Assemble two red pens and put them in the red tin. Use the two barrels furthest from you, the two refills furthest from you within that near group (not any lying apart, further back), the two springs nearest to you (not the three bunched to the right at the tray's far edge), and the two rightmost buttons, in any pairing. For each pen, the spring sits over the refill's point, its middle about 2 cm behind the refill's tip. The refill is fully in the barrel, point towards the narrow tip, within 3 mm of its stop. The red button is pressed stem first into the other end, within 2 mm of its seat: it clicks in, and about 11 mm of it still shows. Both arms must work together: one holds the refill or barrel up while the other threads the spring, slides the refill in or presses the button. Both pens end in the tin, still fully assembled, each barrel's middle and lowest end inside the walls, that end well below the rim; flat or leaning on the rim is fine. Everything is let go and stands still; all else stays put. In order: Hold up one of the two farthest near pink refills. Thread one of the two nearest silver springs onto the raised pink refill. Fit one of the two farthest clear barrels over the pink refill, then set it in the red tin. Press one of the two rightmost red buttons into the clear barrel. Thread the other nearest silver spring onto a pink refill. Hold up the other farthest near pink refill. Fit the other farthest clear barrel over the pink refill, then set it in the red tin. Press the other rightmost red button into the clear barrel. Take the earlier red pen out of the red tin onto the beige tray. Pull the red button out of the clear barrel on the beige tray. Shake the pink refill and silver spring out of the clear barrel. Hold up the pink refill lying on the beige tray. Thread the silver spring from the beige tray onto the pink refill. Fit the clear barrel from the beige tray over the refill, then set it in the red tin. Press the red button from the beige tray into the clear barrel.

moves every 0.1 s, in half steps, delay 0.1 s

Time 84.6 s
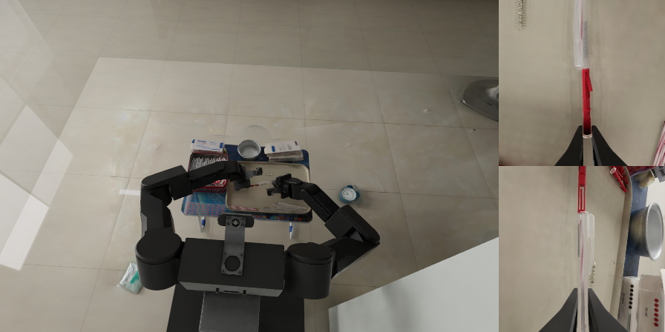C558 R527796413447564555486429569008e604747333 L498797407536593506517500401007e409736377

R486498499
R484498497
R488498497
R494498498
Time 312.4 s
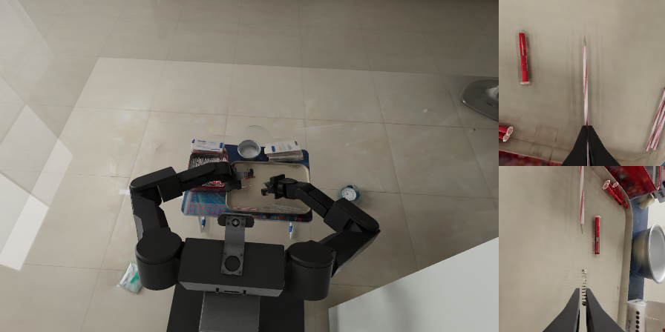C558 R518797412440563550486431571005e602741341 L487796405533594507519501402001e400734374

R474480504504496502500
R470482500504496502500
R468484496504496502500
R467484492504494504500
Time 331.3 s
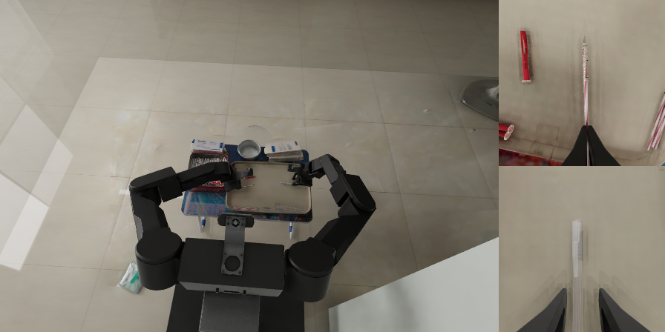C558 R552805417450586506509498600027e597728355 L487796405533594507519501402001e400734374

R501518488
R499516488
R497516488
R499516488
R499516488
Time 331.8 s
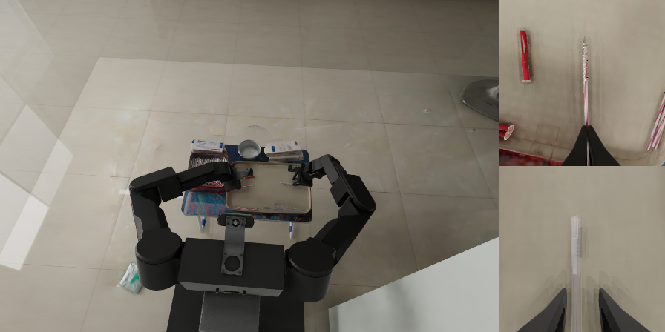C558 R553805417450586506509499600027e597728355 L487796405533594507519501402001e400734374

R499514488
R500508494
R500504496
R500504496
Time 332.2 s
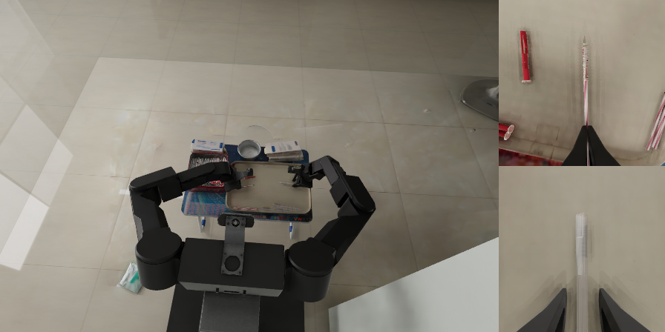C558 R553806416450586505509500600027e597728355 L487796405533594507519501402001e400734374

R500504496
R500504496
R498504496
R500504496
R498504496
R500504496
R500504496
R500504496
R500504496500500500495
R500504496500500500495
R500504496500500500490
R502504498500500498490
R502504498500500498490
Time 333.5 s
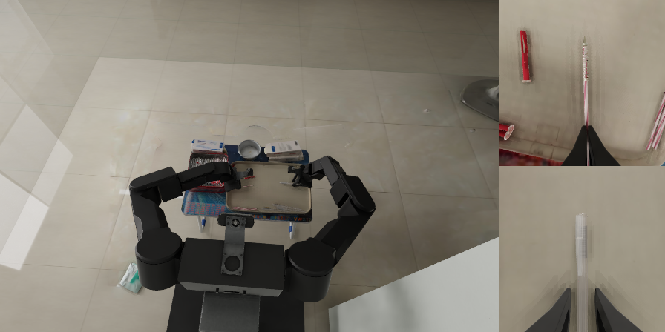C558 R553806416451587505509500600015e597728355 L487796405533594507519501402001e400734374

R504500498500502500493
R504498496500500500494
R504500496500500500495
R506500496500500500495
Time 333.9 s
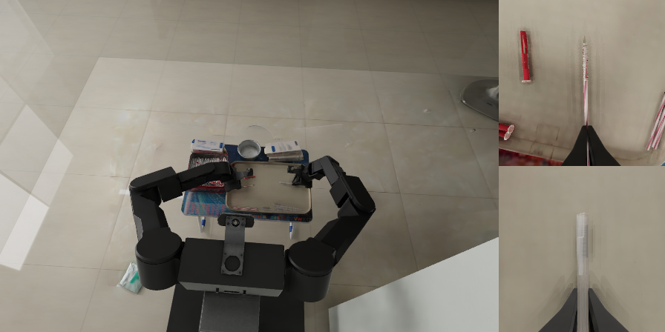C558 R552806416450587505510500600008e597729355 L487796405533594507519501402001e400734374

R504498496500500500495
R504498496500500500505
R504500498
R502500498
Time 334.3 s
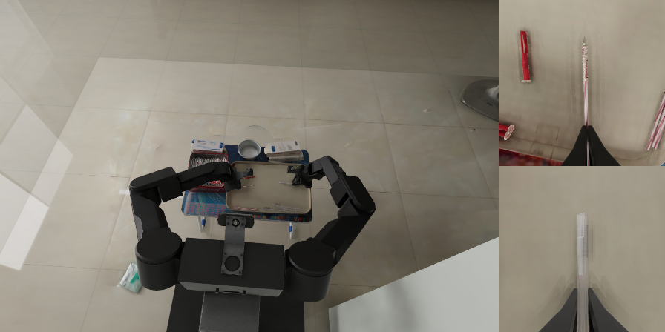C558 R552806416450587505509500600008e597729355 L487796405533594507519501402001e400734374

R504500498
hold
hold
hold
hold
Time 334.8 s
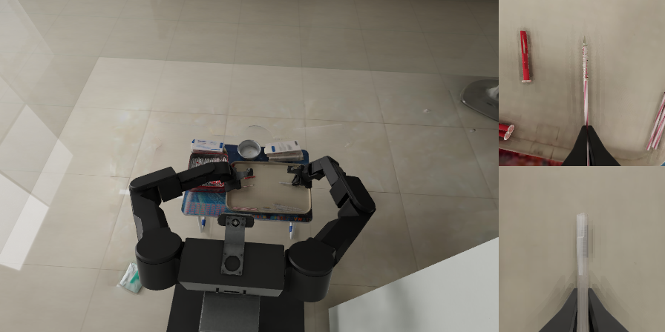C558 R552806416450586505509499600008e598729354 L487796405533594507519501402001e400734374

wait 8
R500480500
R498462498
R488454499516502499500
R474454502534504498500
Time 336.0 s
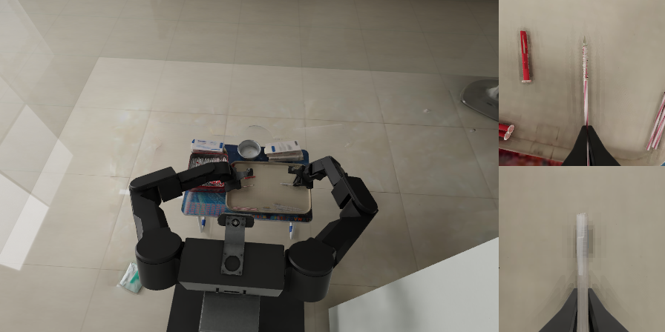C558 R554804416455589509512496599008e601729351 L487796405533594507519501402001e400734374

R455458485538500502500
R448470477536498500500
R438474478536496498500
R432474476536498500500
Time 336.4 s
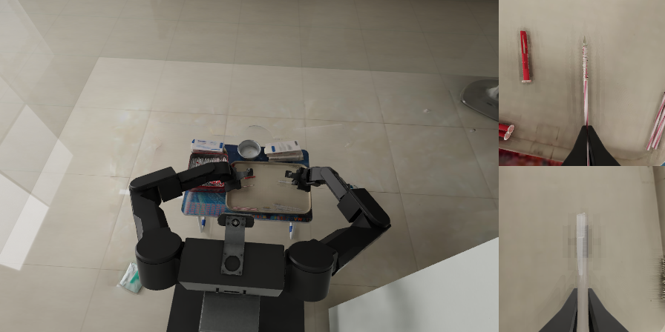C558 R549800414459585534516470594008e608732340 L487796405533594507519501402001e400734374

R432478474536500500500
R436484470534500498500
R438484474534500500500
R440482476536500500500
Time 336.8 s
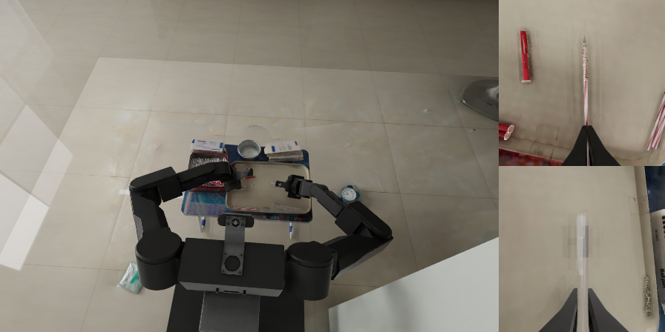C558 R539799410464574556517446582008e610738333 L487796405533594507519501402001e400734374

R459486485520498501500
R457488485514498503500
R462484500522502501500
R451492485518498503500
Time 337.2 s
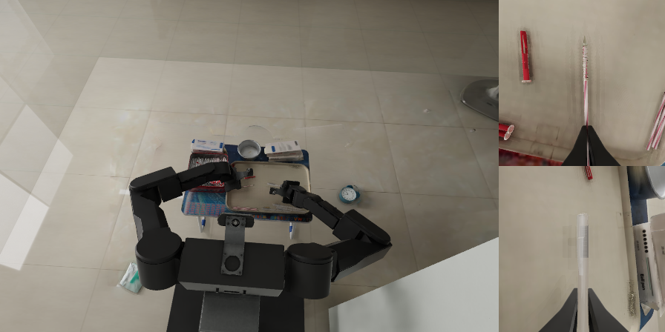C558 R536797408468565569516432571008e609742329 L487796405533594507519501402001e400734374

R451494489512498505500
R454490497504494506500
R460490503502490504500
R462488506502490504500
